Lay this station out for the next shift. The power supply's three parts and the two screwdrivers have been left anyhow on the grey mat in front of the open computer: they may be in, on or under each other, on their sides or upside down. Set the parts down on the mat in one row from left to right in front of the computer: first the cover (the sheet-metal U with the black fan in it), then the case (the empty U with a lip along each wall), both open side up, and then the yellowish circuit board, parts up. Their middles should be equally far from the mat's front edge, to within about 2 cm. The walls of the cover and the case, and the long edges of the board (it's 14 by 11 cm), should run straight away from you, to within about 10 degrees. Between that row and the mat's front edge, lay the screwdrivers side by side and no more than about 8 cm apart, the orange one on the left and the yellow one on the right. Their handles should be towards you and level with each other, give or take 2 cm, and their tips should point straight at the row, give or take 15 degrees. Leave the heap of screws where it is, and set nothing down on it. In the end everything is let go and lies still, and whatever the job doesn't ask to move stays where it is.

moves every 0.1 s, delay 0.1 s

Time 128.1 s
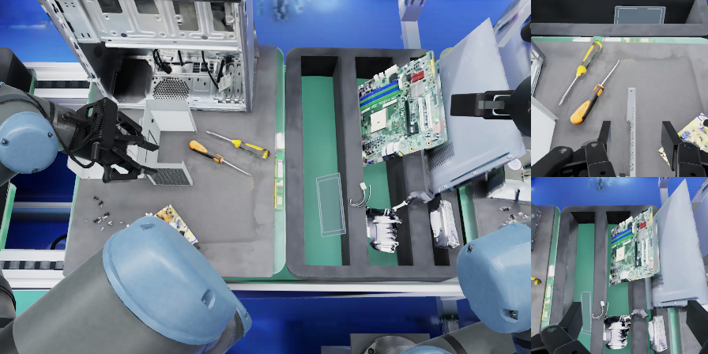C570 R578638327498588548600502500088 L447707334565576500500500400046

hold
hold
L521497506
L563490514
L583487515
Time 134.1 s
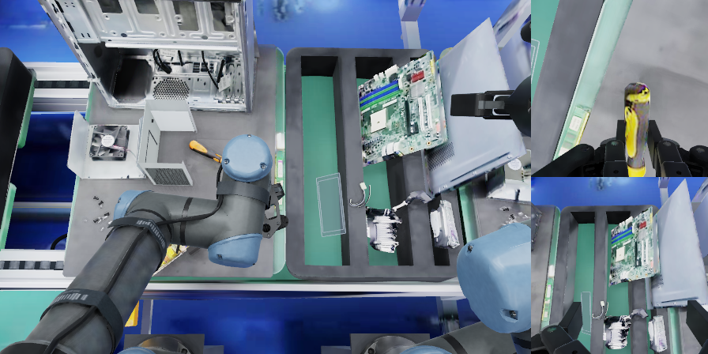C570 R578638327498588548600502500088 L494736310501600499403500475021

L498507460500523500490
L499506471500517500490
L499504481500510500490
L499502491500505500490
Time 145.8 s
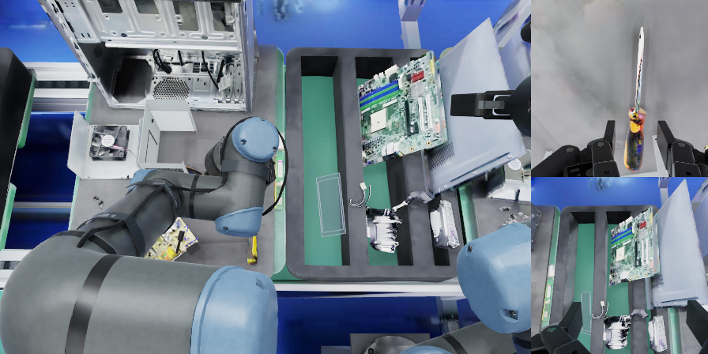C570 R578638327498588548600502500088 L467741338462592513468500405038

L497508500500500500489
L498505500500500500462
L499501500500500500473
L500498500500500500474
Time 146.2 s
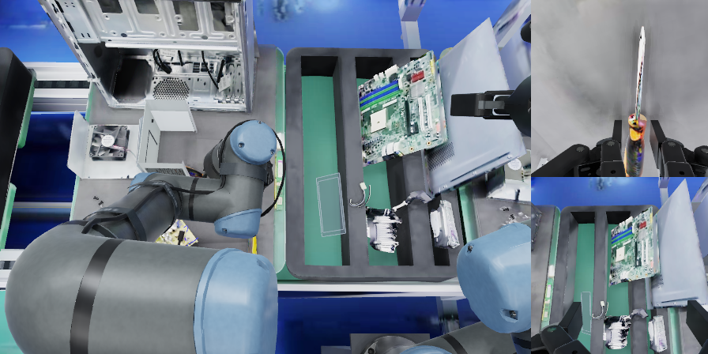C570 R578638327498588548600502500088 L466743338462592513468500405017

L500497500500500500483
L505494500500500500483
L510491500500500500483
L514490501
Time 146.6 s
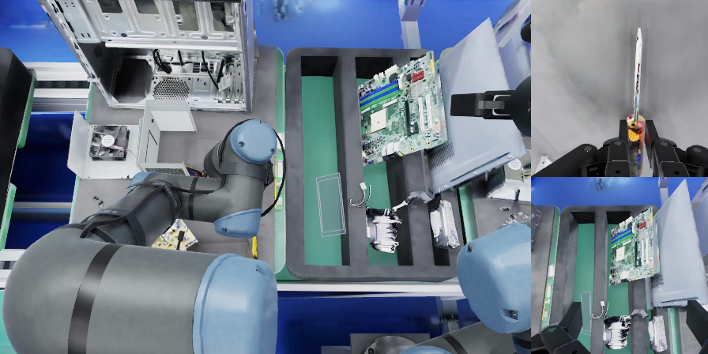C570 R578638327498588548600502500088 L468741338462592513468500405017

L513490500
L514490501
L514490500
L514490501
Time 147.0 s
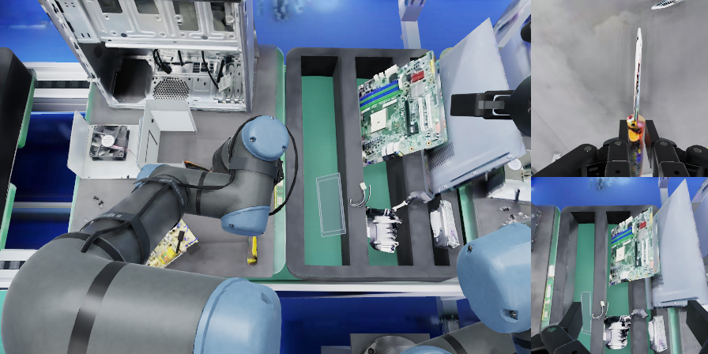C570 R578638327498588548600502500088 L473738338462592513468500405017

L509493500
L509493501
L510492500
L513489501
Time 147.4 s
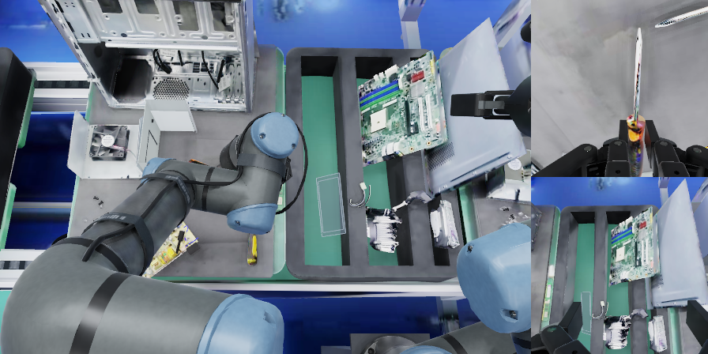C570 R578638327498588548600502500088 L476735338462592513468500405017

L513489500
L513489500
L514489500
L513489501
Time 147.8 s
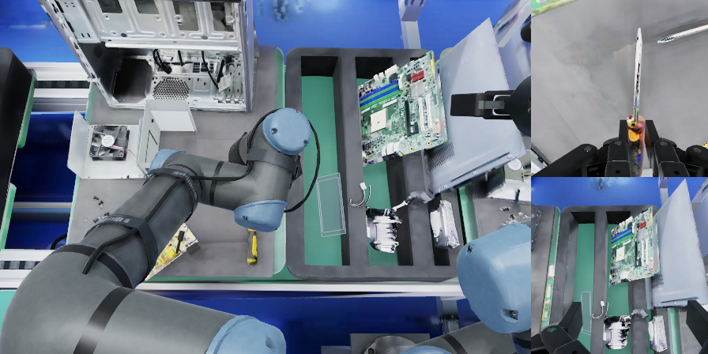C570 R578638327498588548600502500088 L481731338462592513468500405017

L511491501
L506493500
L502495500
L500497500509480497490
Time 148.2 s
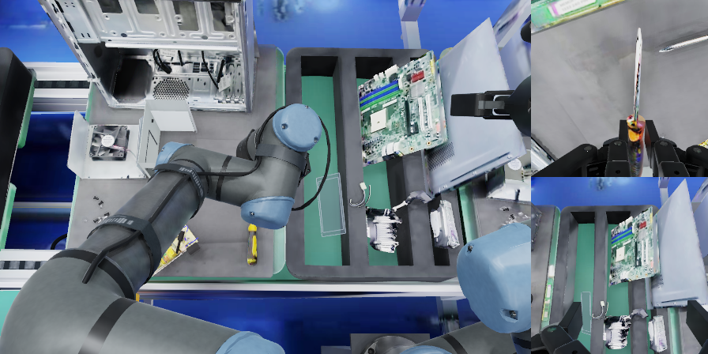C570 R578638327498588548600502500088 L484729338462592513468500405017

L500498501517460494490
L500499501523444492490
L500499500523445492490
L500500500523445492490
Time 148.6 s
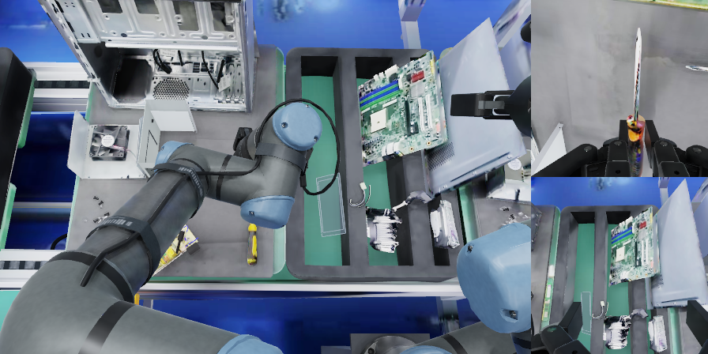C570 R578638327498588548600502500088 L484728338462592513524524406017

L500500500523445492490
L500500500515465495490
L500500501506485498490
hold
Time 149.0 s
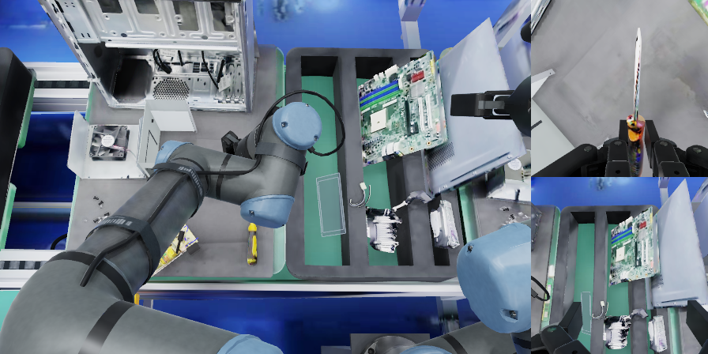C570 R578638327498588548600502500088 L484728338462591514565537434017

hold
hold
hold
L497505493498495498490
L490515475492483493490
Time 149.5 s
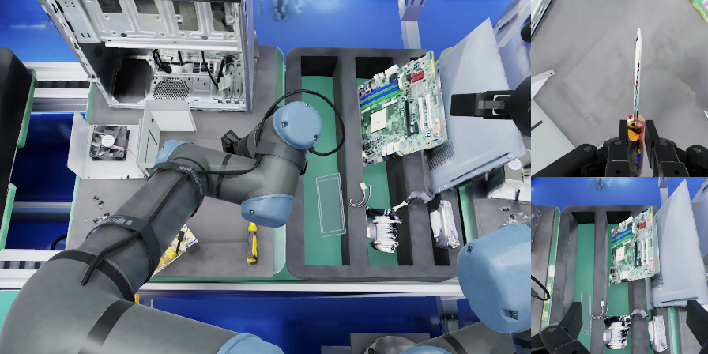C570 R578638327498588548600502500088 L484729338462592513566537434017

L484524450484467487490
L485525430478453483490
L494517424476447483490
L503507434478451487490
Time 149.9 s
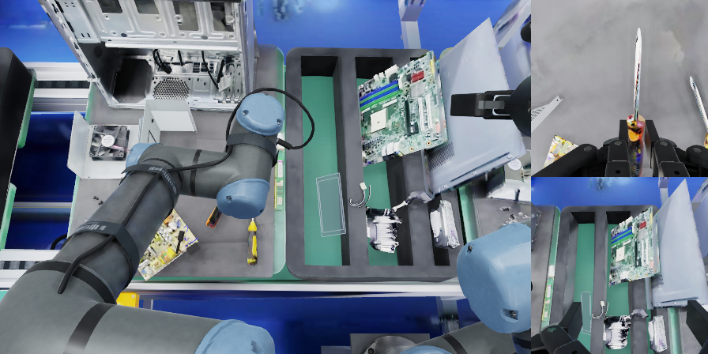C570 R578638327498588548600502500088 L479737317483595475595510471017

L506500456484466492490
L504499479492484496490
L501499494498496499490
hold
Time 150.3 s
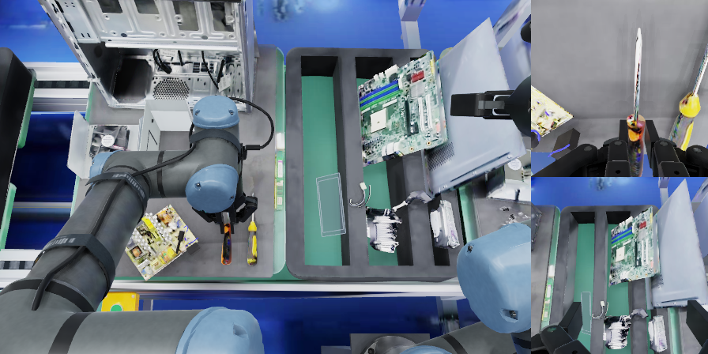C570 R578638327498588548600502500088 L481737306500591459600500499017

hold
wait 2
L501506500
L501511500
L501515500
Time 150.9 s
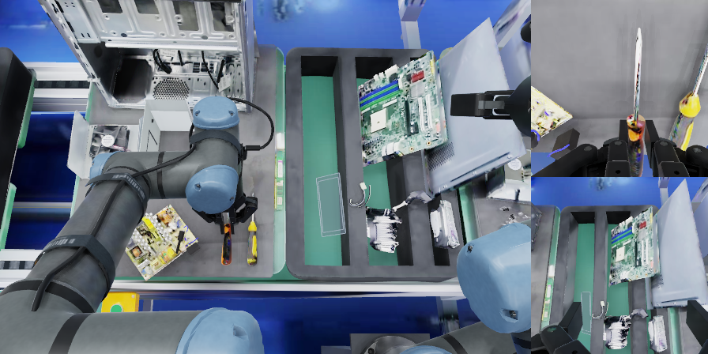C570 R578638327498588548600502500088 L481738306499592460600501499017

L501511500
L501508499
L501506499
L500505499500500500514
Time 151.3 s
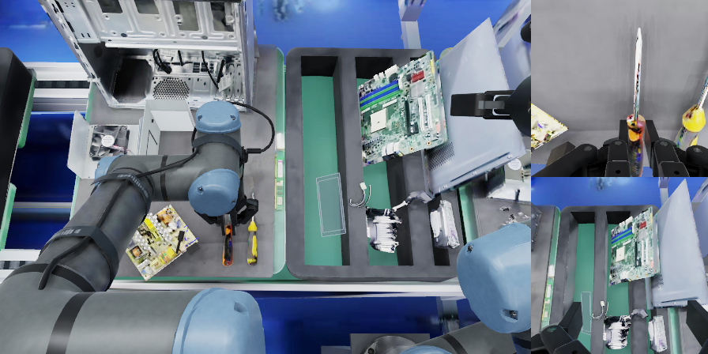C570 R578638327498588548600502500088 L481741306499592460600501499017

L500503500500500500511
L500501500500500500511
hold
L500495502
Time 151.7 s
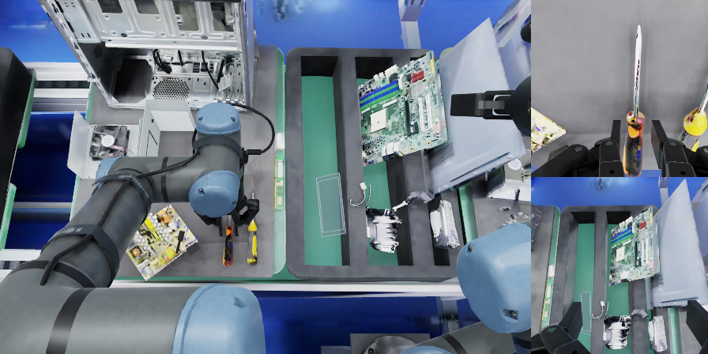C570 R578638327498588548600502500088 L481742306499592460600501499028

L500490504
L500485507
L500484508
L500484508
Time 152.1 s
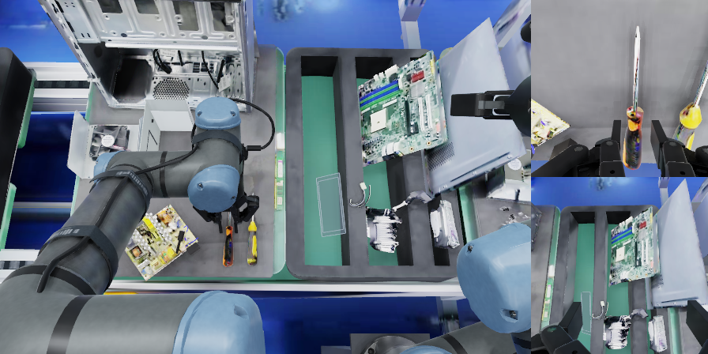C570 R578638327498588548600502500088 L481738307499591460600501499028

L500488505
L500492504500500500508
L500493503500500500508
L500495503500500500508
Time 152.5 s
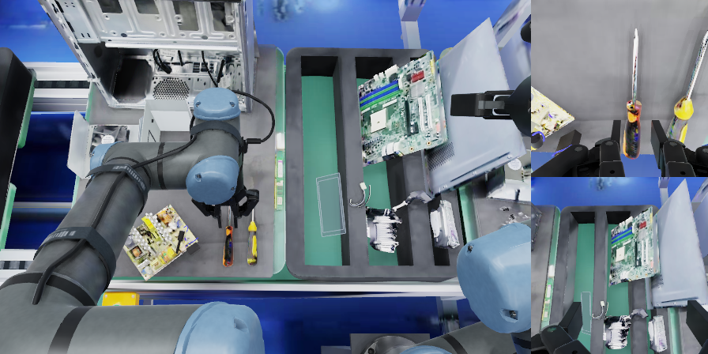C570 R578638327498588548600502500088 L481734309499591459600501499036

L500497501
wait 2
L498500501500502500500
L494500501499508502500
L487501501498518505500
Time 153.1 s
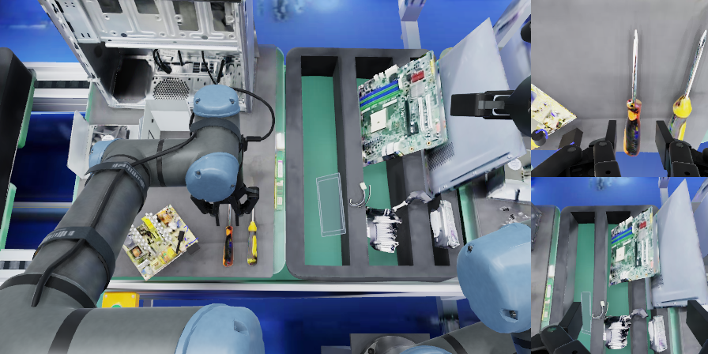C570 R578638327498588548600502500088 L480734309498591459600501497036

L481501502496529509500
L477499506494537511500
L475496511492543513500
L476491518489546514500
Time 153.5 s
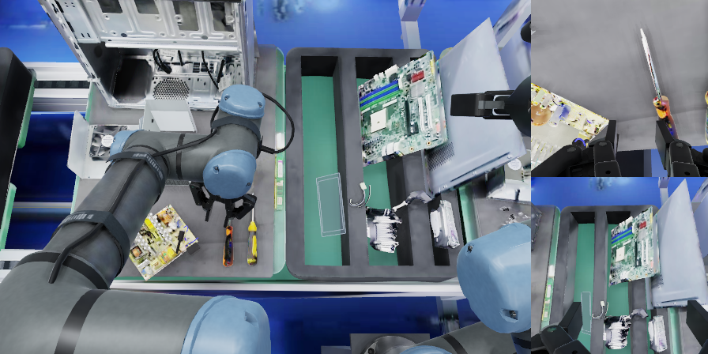C570 R578638327498588548600502500088 L473733311469586460589512456036

L479487525487548515500
L484482532485548517500
L491480535485547517500
L499478537484543518500
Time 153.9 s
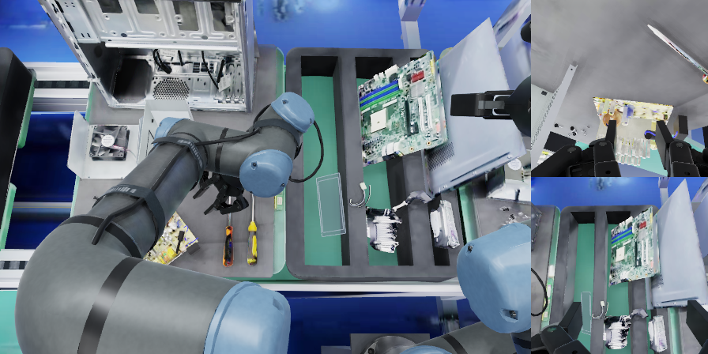C570 R578638327498588548600502500088 L466728321433570477545514411036

L505478536485538517500
L509480533487531516500
L510484525490524512500
L508490516494515508500
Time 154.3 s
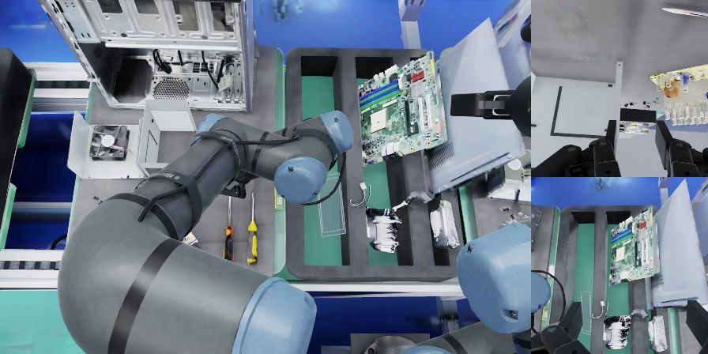C570 R578638327498588548600502500088 L469720333415553499503502400036

L504496507497507503500
L501500502
hold
hold
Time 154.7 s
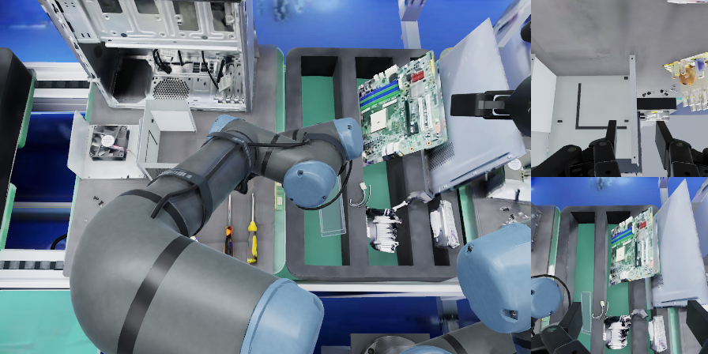C570 R578638327498588548600502500088 L470719335414551503497499400036

hold
L494503500
L489506500
L485508500
L486508500
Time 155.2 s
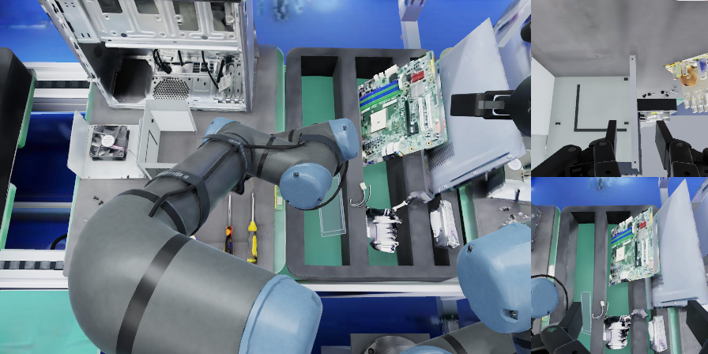C570 R578638327498588548600502500088 L467721335414551503497499400036

L485509500
L486508500
L486508500
L487508500
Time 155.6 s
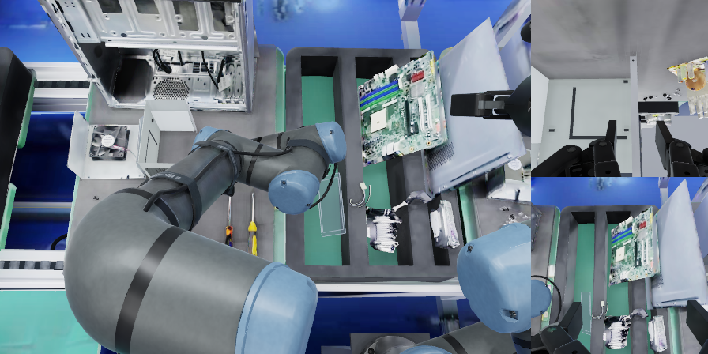C570 R578638327498588548600502500088 L462724335414551503497499400036

L487508500
L488507500501499500500
L489506500
L490506500
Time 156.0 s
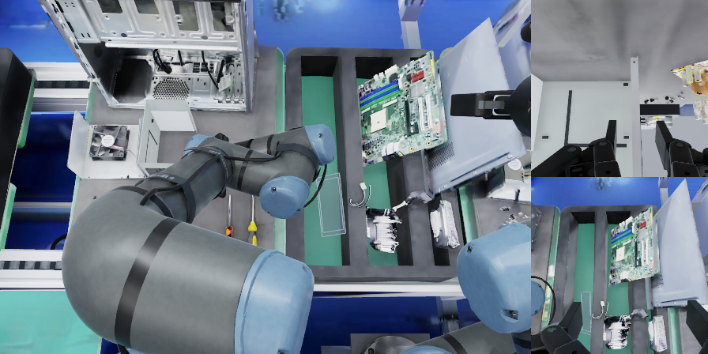C570 R578638327498588548600502500088 L457726335414551502498500400036

L491505500
L492505500
L495503500
L495503500500500500483
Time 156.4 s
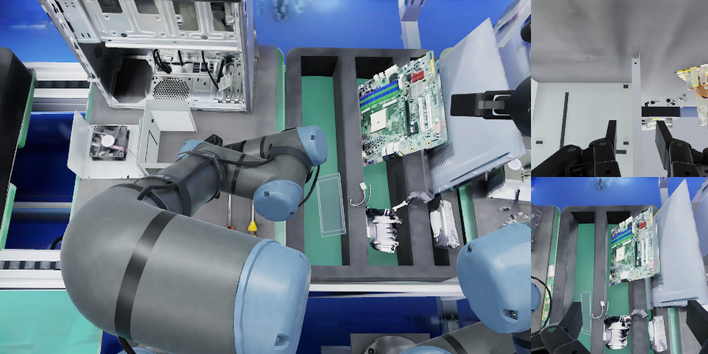C570 R578638327498588548600502500088 L455728335414551502498500400036

L495503500500500500483
L495503500500500500483
L497501500499500500480
L499499499499500500481
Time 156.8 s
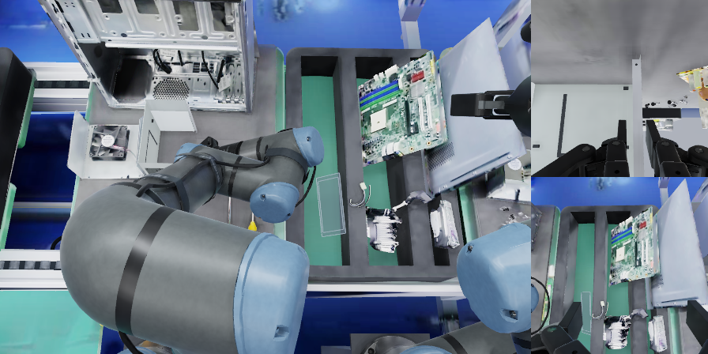C570 R578638327498588548600502500088 L453729335414551502498500400018

L499497499500500501483
L500496500500500500491
L500490501501500500491
L501486500500500500491
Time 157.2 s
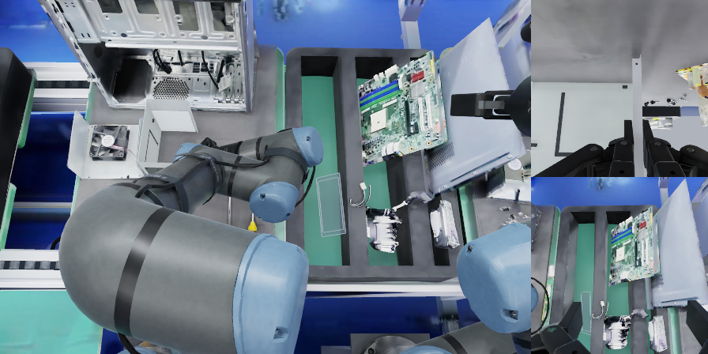C570 R578638327498588548600502500088 L453728335414551502498499400009

L500485501
L500490501
L500496501
hold
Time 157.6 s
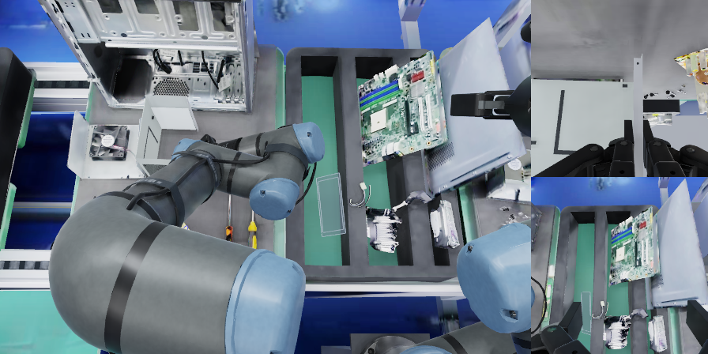C570 R578638327498588548600502500088 L453724335414551502498500400009

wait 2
L501498500503499498492
L504497497509494494492
L508495493517487487492
L514492491524480481492
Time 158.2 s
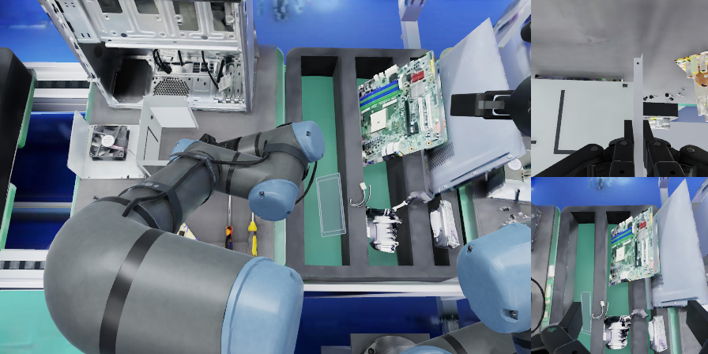C570 R578638327498588548600502500088 L454723334417556501505509401009

L520489490530474476491
L526486492533470473491
L531483494533468472491
L534479497531469471491
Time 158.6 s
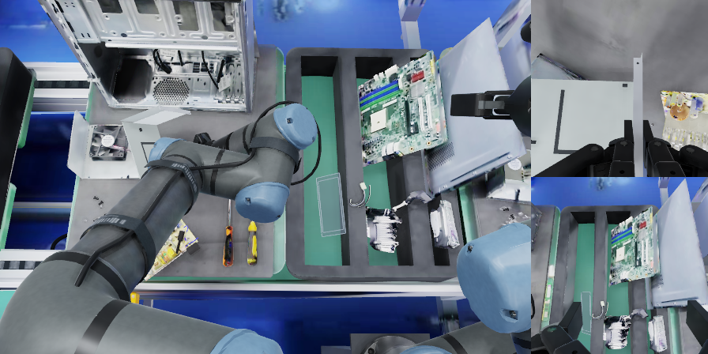C570 R578638327498588548600502500088 L463719331439579503545538419009

L535477498527471472491
L532476499523475475491
L527480500517481480491
L517486500511488487491
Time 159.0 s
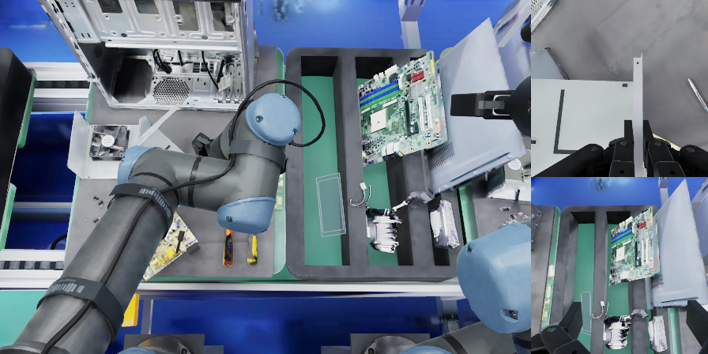C570 R578638327498588548600502500088 L475710331464592513579538452009

L507494500504495494491
L501498500
hold
hold
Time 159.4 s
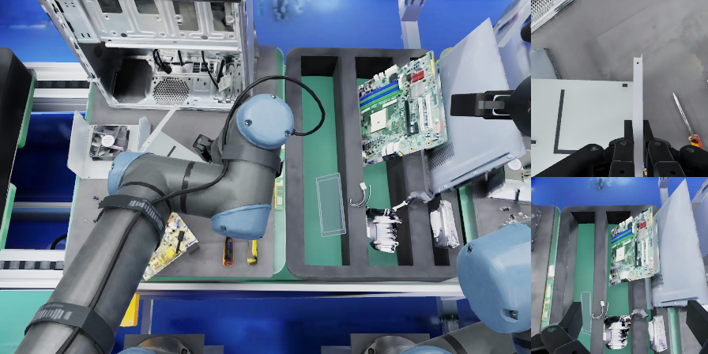C570 R578638327498588548600502500088 L477709331468594515583535457009

hold
L500502502501499499491
L501508508503496496491
L501515516506492492492
L500522523509489488491
L498524528512487485491
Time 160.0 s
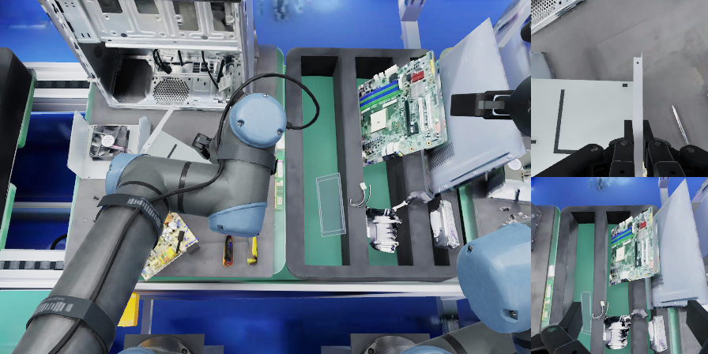C570 R578638327498588548600502500088 L477713336475595519589531466009

L496524531513486484491
L494522532514485483492
L493518531515486483492
L491514529515487483491
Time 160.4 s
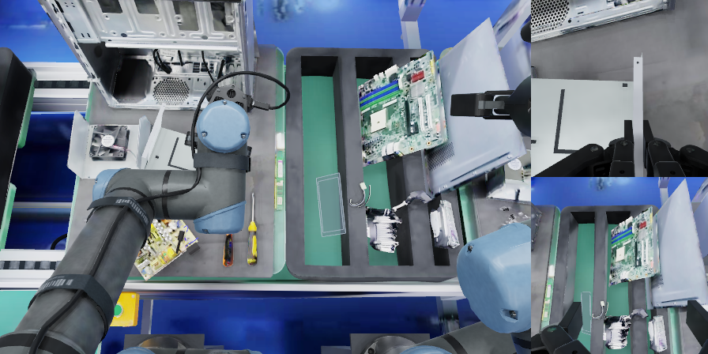C570 R578638327498588548600502500088 L475721348490594533598515487009

L491509525514489485492
L491506520512490487492
L493503514509493490492
L495501508506495494492
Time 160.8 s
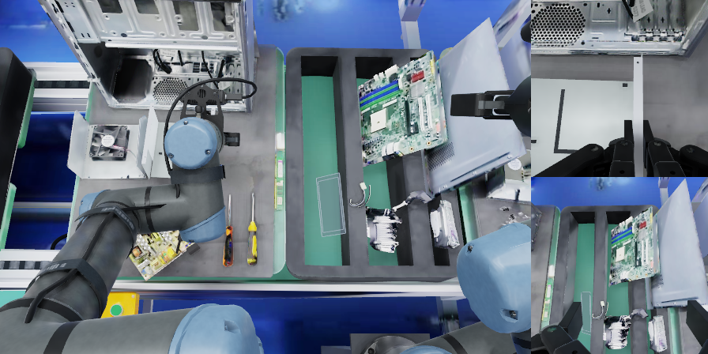C570 R578638327498588548600502500088 L472723356500588547600499501009

L498500503503498497492
hold
hold
hold
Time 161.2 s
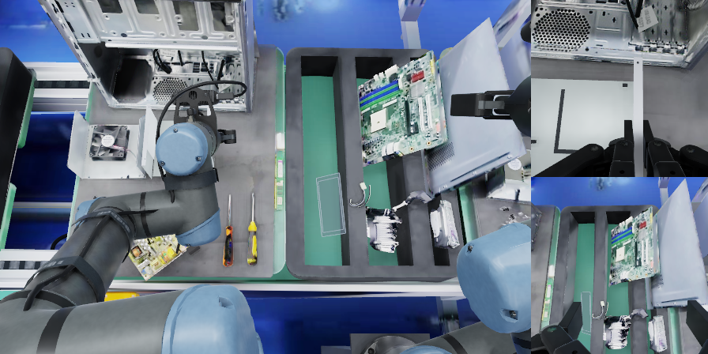C570 R578638327498588548600502500088 L471723356502587550600497502009

hold
L500506500
L500512499
L500515499
L500511499
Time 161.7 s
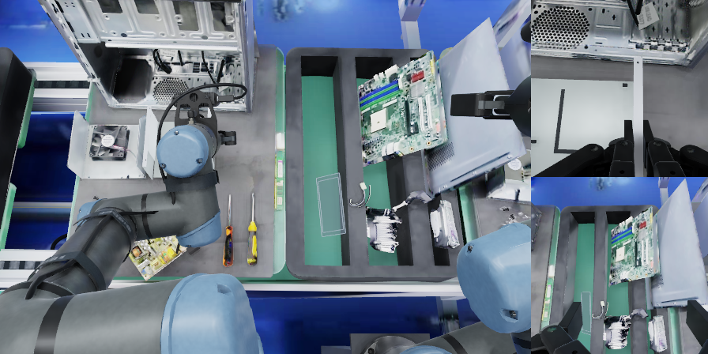C570 R578638327498588548600502500088 L471726356502587550600497502009

L500507500
L500504500499500500516
L500503500499500500516
L500502500500500500516
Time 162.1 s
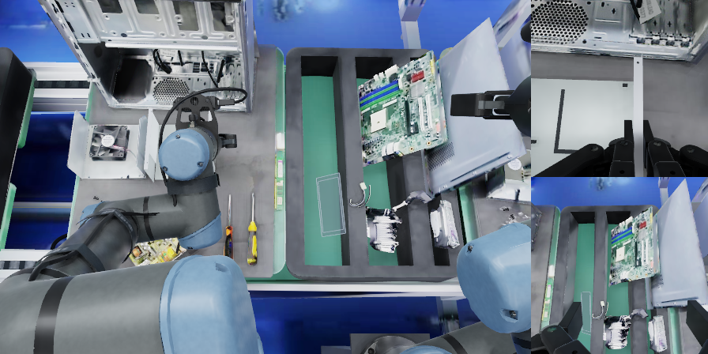C570 R578638327498588548600502500088 L471728356502587549600497502018

L500501500500500500506
L500496496
L500490494
L500485492
